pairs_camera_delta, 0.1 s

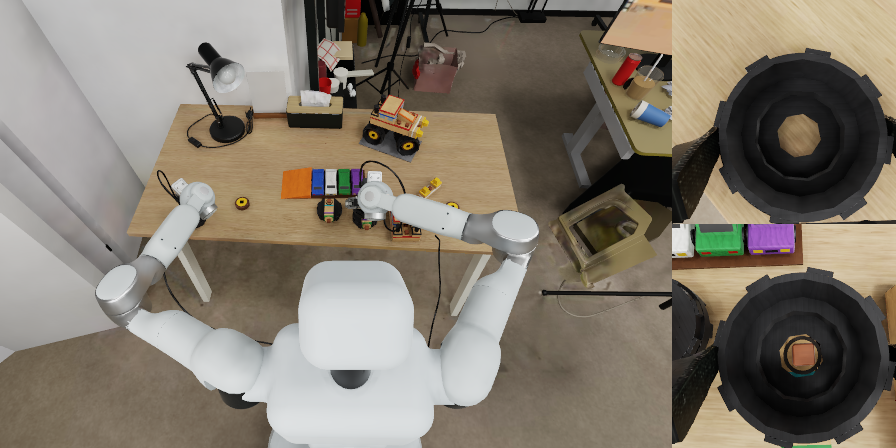R 104 -62 1358, 1 6 100, 100 1 -1, 98. L -514 -24 1414, -36 19 91, 68 -62 40, 92. Camera 1177, -1 -55 -84

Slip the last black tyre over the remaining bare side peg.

R: position x=+0 y=-1 z=-2 rotation rx=+0.1 ry=-0.1 rz=+0.0 grip=+3 | L: position x=+36 y=-15 z=-25 rotation rx=+0.5 ry=+2.0 rz=+2.9 grip=-15
